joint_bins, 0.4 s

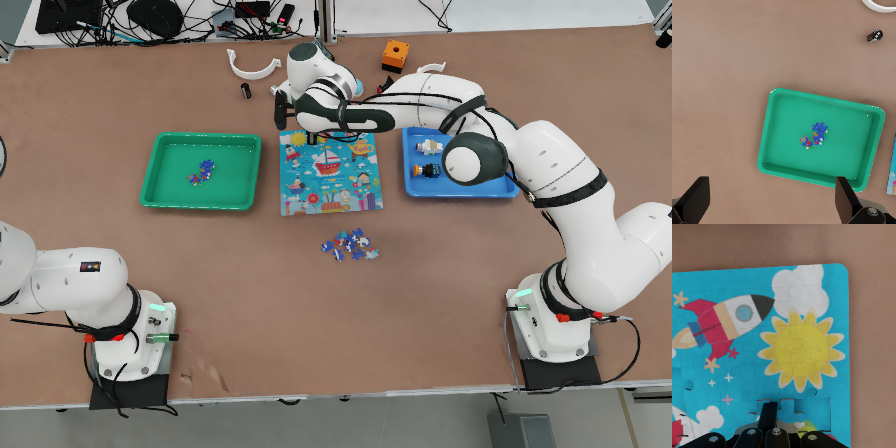R joints 36 74 27 -42 -27 112 -34, 530 64 19, -1 0 -100, 100 -1 -1, 1. L joints 3 -3 -9 -91 2 87 -12, 530 491 506, 0 4 -100, 10 -99 -4, 90. Camera -233 9 1076, 41 0 -91, -4 -100 -1

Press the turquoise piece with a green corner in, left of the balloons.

131 132 126 136 131 124 136 15 128 128 128 128 128 128 128 255
